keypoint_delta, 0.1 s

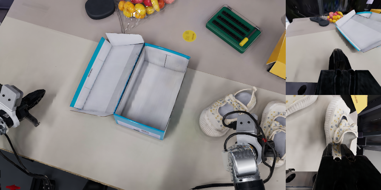R 333 838 203, 70 62 35, 69 -71 -14, 20. L -279 815 341, 58 34 74, 79 -1 -61, 0. Camera 883, 0 93 38, 100 0 0

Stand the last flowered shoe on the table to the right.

R500500500488512503512488498 L500500500
